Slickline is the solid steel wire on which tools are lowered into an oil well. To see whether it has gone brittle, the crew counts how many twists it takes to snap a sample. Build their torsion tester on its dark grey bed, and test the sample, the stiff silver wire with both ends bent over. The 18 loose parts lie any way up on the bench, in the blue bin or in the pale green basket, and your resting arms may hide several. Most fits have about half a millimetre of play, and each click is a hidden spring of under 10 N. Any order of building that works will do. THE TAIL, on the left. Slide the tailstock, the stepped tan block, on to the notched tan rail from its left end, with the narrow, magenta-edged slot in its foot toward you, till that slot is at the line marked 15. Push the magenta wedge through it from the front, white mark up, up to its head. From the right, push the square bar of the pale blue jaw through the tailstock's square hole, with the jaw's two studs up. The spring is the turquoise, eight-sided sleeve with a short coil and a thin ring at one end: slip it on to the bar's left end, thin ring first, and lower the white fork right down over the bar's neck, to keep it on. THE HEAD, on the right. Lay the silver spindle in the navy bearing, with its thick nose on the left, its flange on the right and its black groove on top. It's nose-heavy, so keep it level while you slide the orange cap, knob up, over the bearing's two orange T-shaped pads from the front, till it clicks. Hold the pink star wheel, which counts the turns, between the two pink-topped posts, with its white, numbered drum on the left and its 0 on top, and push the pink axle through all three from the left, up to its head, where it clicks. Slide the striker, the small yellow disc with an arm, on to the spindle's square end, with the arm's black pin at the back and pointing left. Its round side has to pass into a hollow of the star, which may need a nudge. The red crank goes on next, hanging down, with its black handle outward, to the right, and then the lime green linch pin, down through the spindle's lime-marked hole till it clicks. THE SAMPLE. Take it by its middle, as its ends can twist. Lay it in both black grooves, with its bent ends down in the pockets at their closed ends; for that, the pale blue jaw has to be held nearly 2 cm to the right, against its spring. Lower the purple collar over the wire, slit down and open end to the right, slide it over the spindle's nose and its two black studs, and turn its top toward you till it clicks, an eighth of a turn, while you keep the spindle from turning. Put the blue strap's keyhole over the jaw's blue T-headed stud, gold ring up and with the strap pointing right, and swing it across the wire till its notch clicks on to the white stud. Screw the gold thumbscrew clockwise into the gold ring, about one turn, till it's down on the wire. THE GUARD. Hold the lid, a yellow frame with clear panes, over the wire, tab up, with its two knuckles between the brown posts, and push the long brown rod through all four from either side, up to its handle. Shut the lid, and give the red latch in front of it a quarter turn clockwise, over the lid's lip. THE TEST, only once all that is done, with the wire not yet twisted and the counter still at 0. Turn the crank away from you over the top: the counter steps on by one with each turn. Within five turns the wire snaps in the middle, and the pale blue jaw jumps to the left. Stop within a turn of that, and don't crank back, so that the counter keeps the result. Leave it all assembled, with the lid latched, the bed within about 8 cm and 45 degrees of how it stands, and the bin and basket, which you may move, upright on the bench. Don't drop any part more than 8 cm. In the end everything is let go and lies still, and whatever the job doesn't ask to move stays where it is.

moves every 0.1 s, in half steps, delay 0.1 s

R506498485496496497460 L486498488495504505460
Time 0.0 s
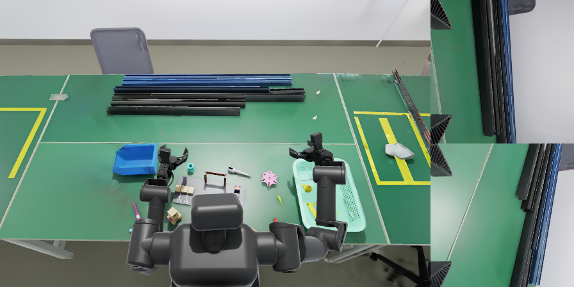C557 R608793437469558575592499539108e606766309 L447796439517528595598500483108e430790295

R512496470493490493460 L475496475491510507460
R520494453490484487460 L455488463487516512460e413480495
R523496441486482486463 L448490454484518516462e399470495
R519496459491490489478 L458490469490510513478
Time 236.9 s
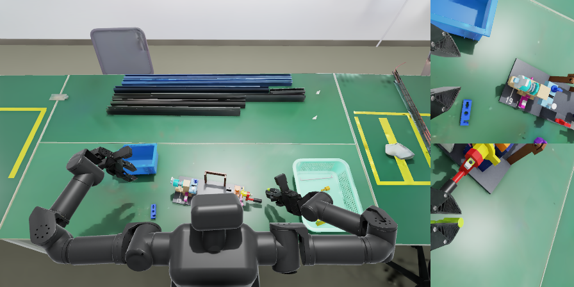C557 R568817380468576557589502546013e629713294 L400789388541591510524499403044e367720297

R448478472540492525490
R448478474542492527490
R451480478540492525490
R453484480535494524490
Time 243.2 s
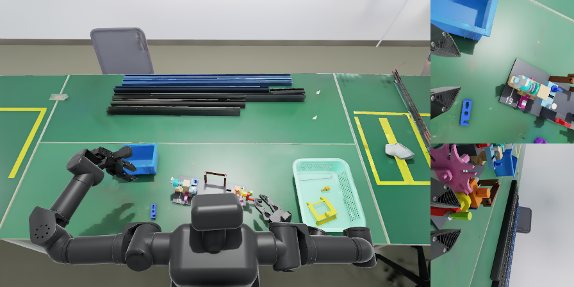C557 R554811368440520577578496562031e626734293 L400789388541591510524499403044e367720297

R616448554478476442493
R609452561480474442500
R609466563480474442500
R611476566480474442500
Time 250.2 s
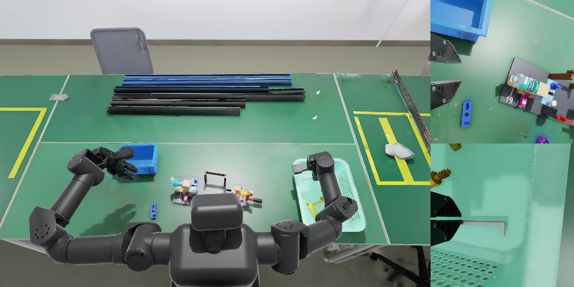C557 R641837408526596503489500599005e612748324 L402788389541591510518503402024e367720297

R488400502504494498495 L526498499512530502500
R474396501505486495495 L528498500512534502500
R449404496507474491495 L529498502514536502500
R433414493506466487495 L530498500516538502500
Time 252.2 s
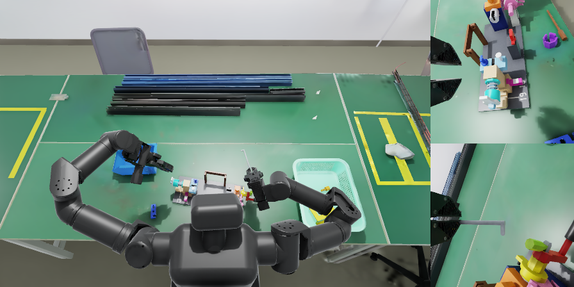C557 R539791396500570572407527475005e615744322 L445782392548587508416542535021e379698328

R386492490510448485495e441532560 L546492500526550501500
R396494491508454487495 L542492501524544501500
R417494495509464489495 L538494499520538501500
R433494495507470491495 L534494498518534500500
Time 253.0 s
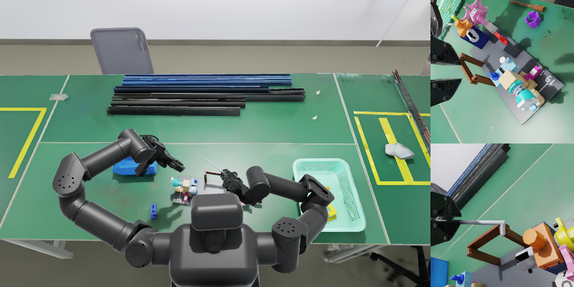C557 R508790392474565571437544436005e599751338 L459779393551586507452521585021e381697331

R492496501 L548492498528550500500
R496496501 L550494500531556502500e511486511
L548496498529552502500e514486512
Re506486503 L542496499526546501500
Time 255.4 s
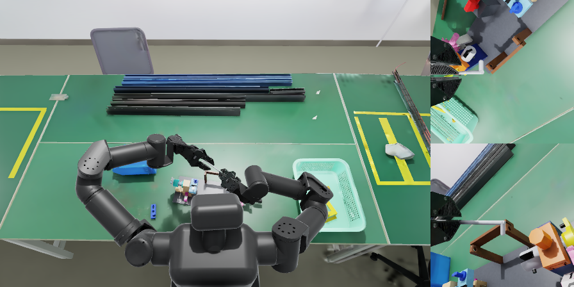C557 R506790392473565571439545435005e598749340 L494779396556583504562455564021e394695345

hold
L512514502498496500500
L520526501494494503500
L518524498494498503500
L514520500
L514520502
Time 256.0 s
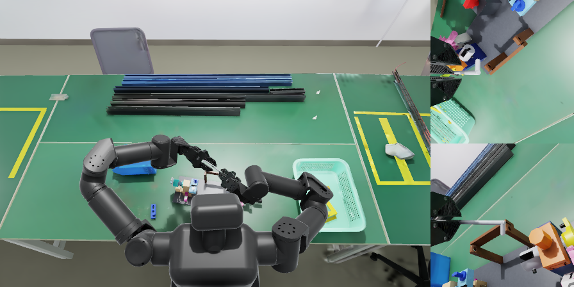C557 R506790392473565571439545435005e598749340 L496783396555583503561457567021e397696348

L514520500
L508510501
L506508499
L506510501
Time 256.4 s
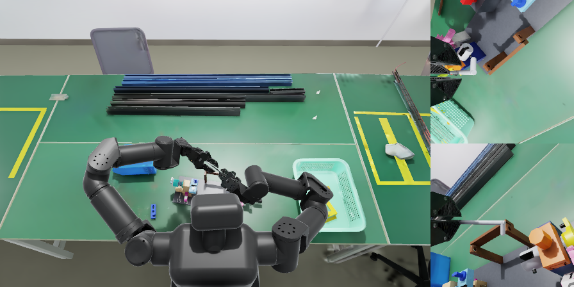C557 R506790392473565571439545435005e598749340 L499786396555583503561457567021e399697350

L508514501
L508514501
L508514501
L504508499
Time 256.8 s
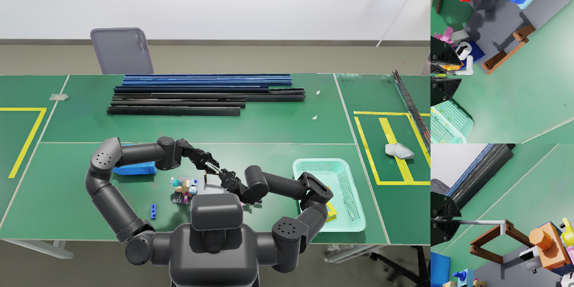C557 R506790392473565571439545435005e598749340 L500788396555583503561457567021e400698351

hold
hold
L500500500500500500479
L500500500500500500479
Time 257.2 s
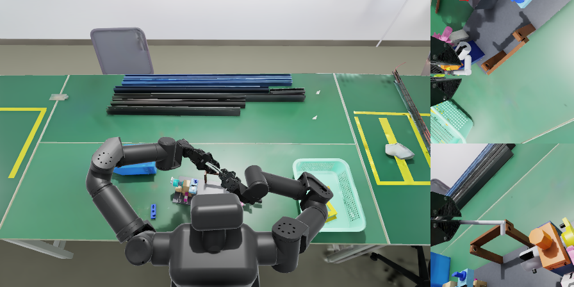C557 R506790392473565571439545435005e598749340 L500789396555583503561457567017e401698351

L500500500500500500487
L500500500500500500495
L500500500500500500495
L500500500500500500495
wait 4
R500500500500500500520
R500500500500500500520
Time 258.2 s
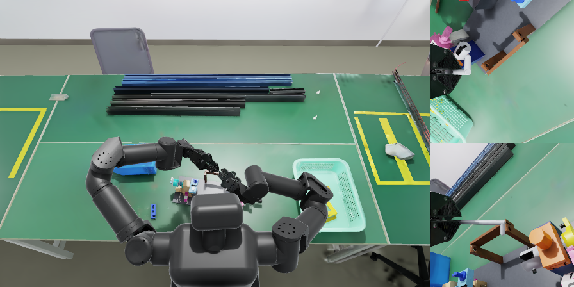C557 R506790392473565571439545435006e598749340 L500789396555583503561457567006e401698351

R500500500500500500517
R500500500500500500507
hold
hold
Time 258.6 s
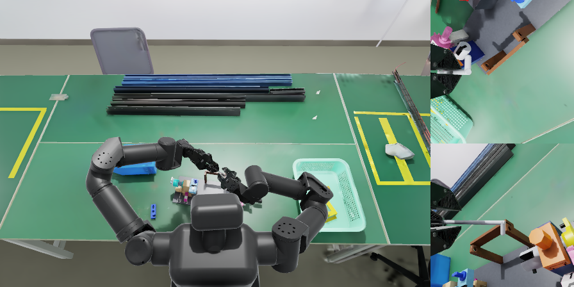C557 R506790392473565571439545435023e598749340 L500789396555583503561457567006e401698351

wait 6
R504486485
R510474470
R519456461496492502496 L500500500508500497495
R527446456492486503500 L500500500516498496495
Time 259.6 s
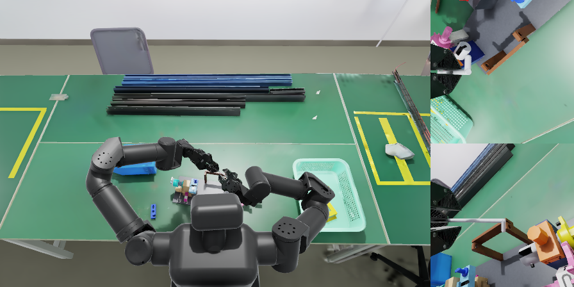C557 R507787388472566569440544433024e600747340 L501789397556583504561456566006e400698351

R526456483490482503500 L498500498518498496495
R517474506488478504500 L499498496520500495495
R516484518490480503500 L499498496520500495495
R517490520490482503500e530468482 L499498496519500493495
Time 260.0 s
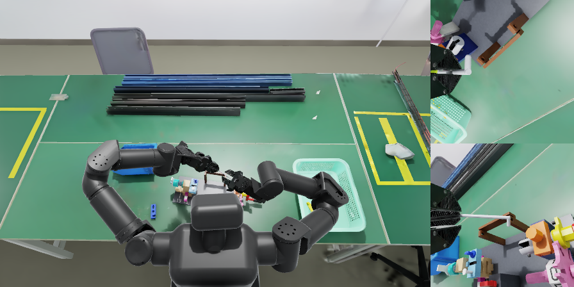C557 R510780384460571558450536421021e607740336 L501789397558580516558445560006e397698349

R514496514488484504500e528466482 L498500496521500493495
R514494518488484502500 L496502497520500495495
R510496517488482502500 L499500494520500495495e497488492
R512496519490484503500 L500498498522500495495e501482496
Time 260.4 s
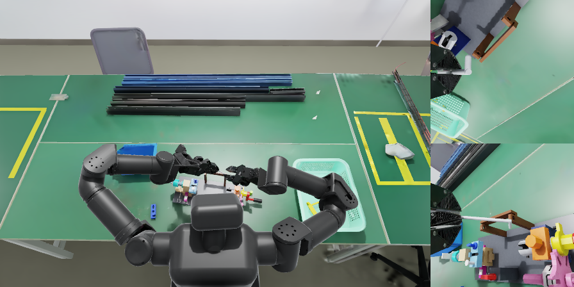C557 R512779386451574545461527412021e612734333 L501789397562574528555434551006e394699346

R512496517488482504493 L497500494522500495495
R514498516486480502493e515470492 L497502494522500495495
R513498521484478504500e510472497 L497502494525500493495e511486505
R515498522482476504504 L499504494527500492495e522480511
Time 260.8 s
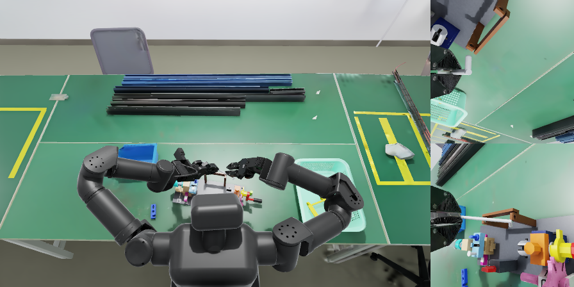C557 R513778389442576529475518405016e615730331 L501788397565564540552424539006e394697346

R515502522482476504505 L495506493530500496495
R513502523482474504500 L497504492531500494495
R507508519484478504500 L498508488527500492495e534506528
R500510518488484502500 L498510488525500493495e546504532
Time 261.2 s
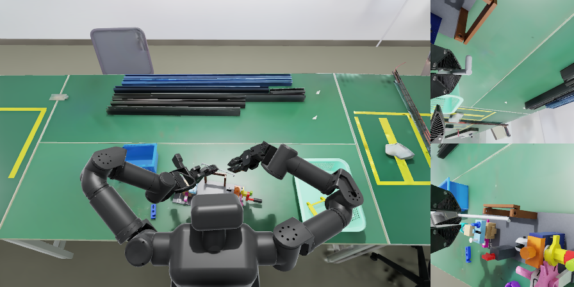C557 R516778392436577508493505400019e614728333 L500787397568549554547414520006e398697349

R491516511492490501500 L499508492522500497495
R483520508496494501500 L499508492518500498495
R488516502 L501506494516500496495e533514522
R496508499 L499508494512500496495e539506523
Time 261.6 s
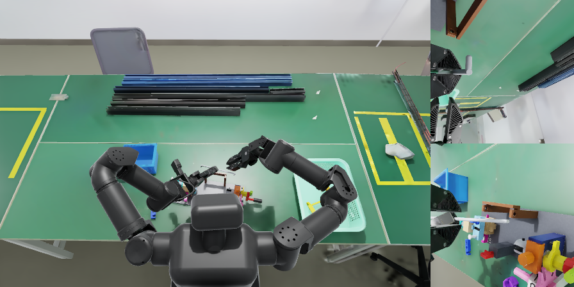C557 R514781394436576500500501400019e611729337 L500787397569537562543410506006e404700354

L501506494506500499495
L498504498
hold
hold
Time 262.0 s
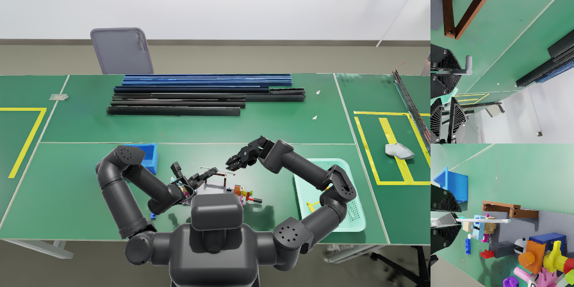C557 R514781394436576500501500400019e611729337 L500788396569534564542409502006e408701356

hold
hold
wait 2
R486516502500500502500
R476530503
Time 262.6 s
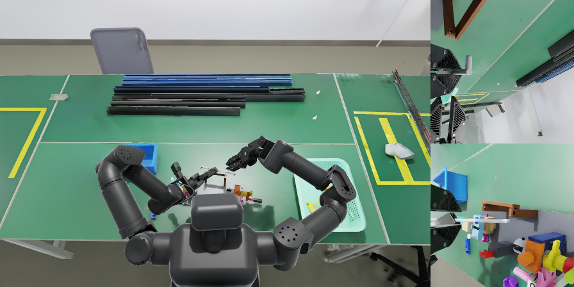C557 R513782395435576500500500400019e610730337 L500788396569534564542409502006e408701356

R480528499
R484522498
R484518502
R484518500
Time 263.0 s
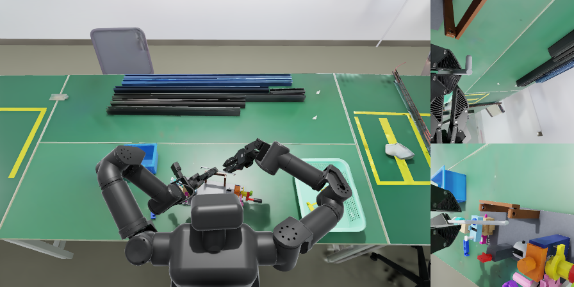C557 R510787395435576500500500400019e608732338 L500788396569534563542409502006e408701356

R490510499
R492508499
R490508501
R490512499
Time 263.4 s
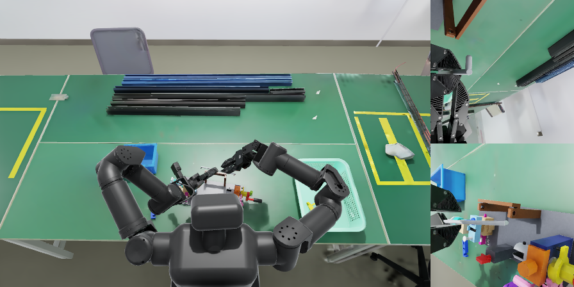C557 R507789395435576500500500400019e607734339 L500788396569534563542409502006e408701356

R490512499
R490512499
R494508501
hold
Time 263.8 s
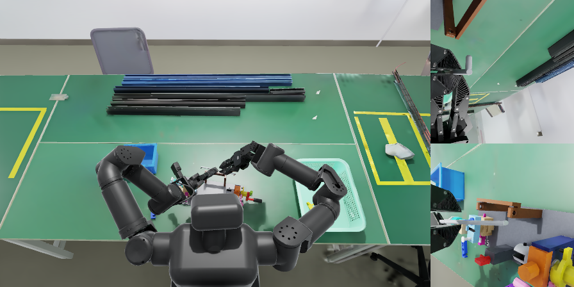C557 R506791395435576500500500400019e606735340 L500788396569534564542409502006e408701356

hold
R498500500500500502480
R498500500500500502480
R500500502500500500487
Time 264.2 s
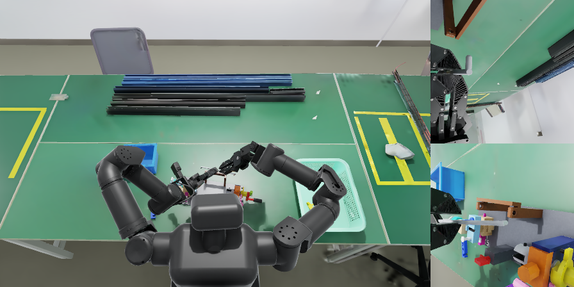C557 R505792395435576500501500400009e606735340 L500788396569534563542409502006e408701356

R502498500500500500495
R500498500500500500495
R500498500500500500495
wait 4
L500500500500500500520
L500500500500500500520
L500502500500500500517
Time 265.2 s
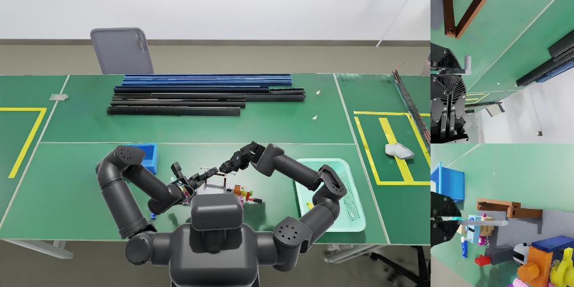C557 R505792395435576500500500400005e606735340 L500788396570534563542409502013e408701356

L500502500500500500507
hold
hold
hold
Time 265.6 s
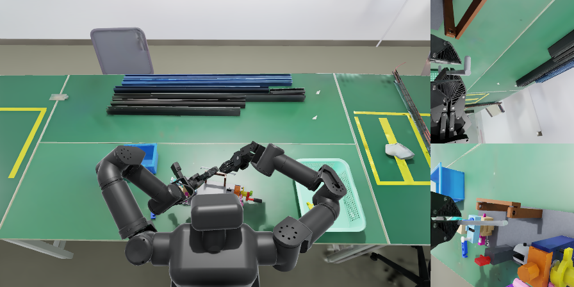C557 R505791395435576500500500400005e606735340 L500788396569534564542409502024e408700356

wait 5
L486492486
L470484472
R500504498500500498495 L463478466e498454486
R498506496499502494495 L464474468e509444489
R495510493499504492495 L468472470
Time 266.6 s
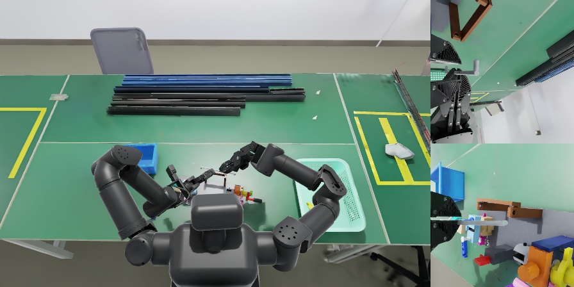C557 R506792394436577500500500400005e605735341 L494784390570533564541409502025e407694353

R493510491499502492495 L466472470
R490522483498504484495 L453456492498492502481e495430464
R487532477499508476495 L440442516498484502481e493410446
R477540463498510468495 L436446536502480504487
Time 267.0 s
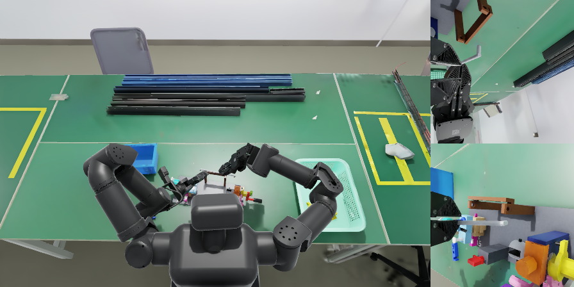C557 R504795393443582502496499400005e601735344 L486778387567535566542410505014e406685349

R475546459495512464495 L433464545501478504500
R470546457496510466495 L439484544498478502500
R473544465498510470495 L443488546500480502500
R481540474497506480495e439512526 L452494534500482502500e494488485
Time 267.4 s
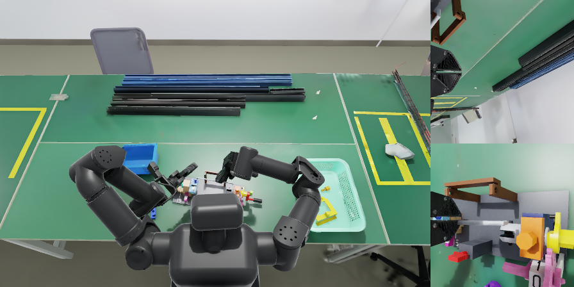C557 R501804386465594505487500401005e588738352 L474772396556537574543411512003e402676341

R486538482495502491495e470496514 L457494528500484500500e498488488
R502528502499504494495 L447494529500482500500
R502522498 L428492539500476500500
R501516494e499486506 L399488549498466500500
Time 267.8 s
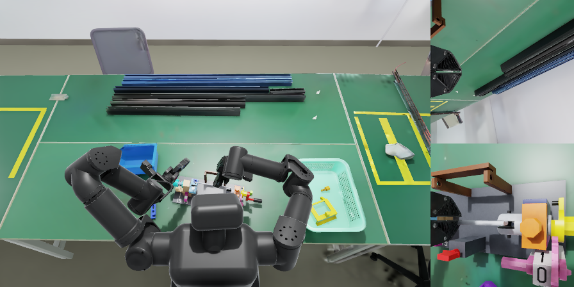C557 R498810383472596504484500401005e580739355 L463772402546537581542411518003e399675337

R501510496e501476508 L378482558498458498500
R507502507 L368476553501454496500
R505500505 L367474545503454494500
L365474535503454492500e468500458
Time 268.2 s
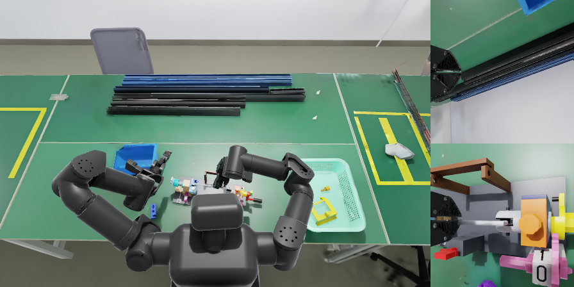C557 R498812382472596504484499401005e581737356 L439769412521538590533410530003e392675329

Re501470508 L363470532503452492500e472500457
Re501464510 L362468524505452489500
R507500509 L361468516504452487500
L360470506506450485500
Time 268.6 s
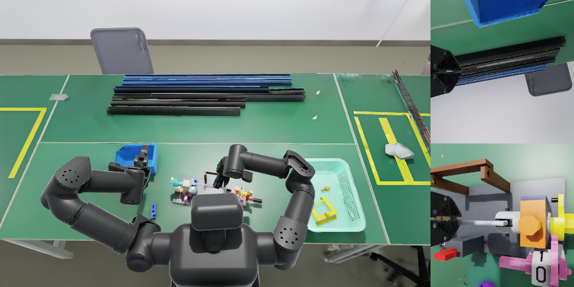C557 R498812383472596504484500401005e581733357 L411764417492536593515408537003e385677321

R499502494e499470508 L361468502508448483500
R499502496e499460510 L362472490510448481500
R505498509 L363470483512448482500
L365478469512444480500e475530463
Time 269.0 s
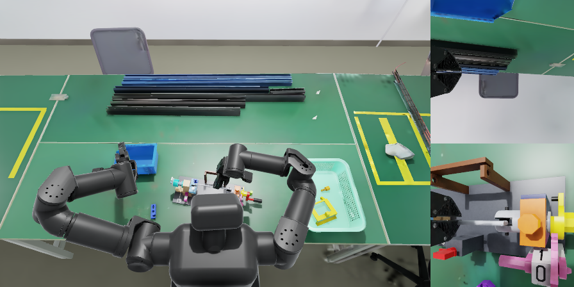C557 R498812382472596504484499401005e581730358 L382759416462535586491406534003e378682311

L366480463513444478500e477530465
Re497468506 L369484452515442476500
Re497464508 L372488444515440474500
R507498505 L381496437517440472500
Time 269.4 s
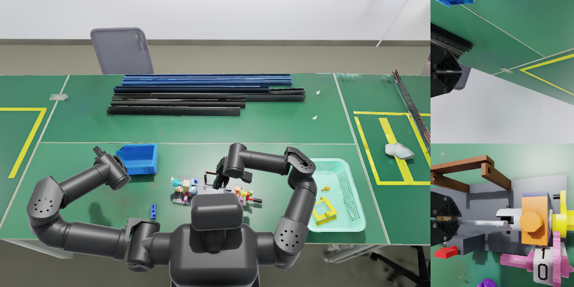C557 R498812382472596503484499401005e581728358 L355757406436536567465408516003e373689304

R502500500 L384500430519438471500
L397512422519436471500
Re495478505 L407514419519436471500
Re495474505 L423526417519438471500
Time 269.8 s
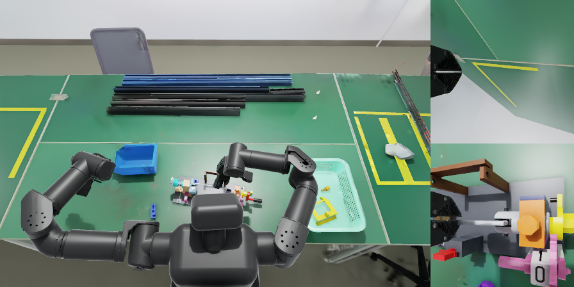C557 R498812382472596504484499401005e582725359 L333758391419545539447417485003e369697299

R503500506 L433530416517438472500
L463520448510464483500
L486502486503488496500
hold
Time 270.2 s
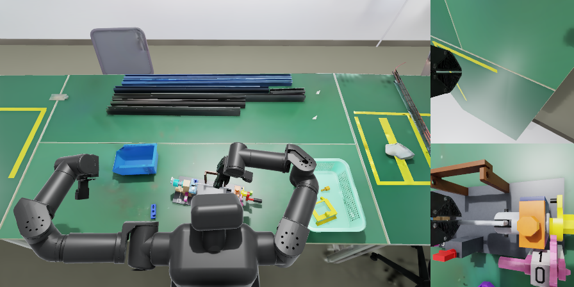C557 R499812383472596504484500401005e581723359 L322763378418554516444427460003e369698296

hold
hold
hold
hold
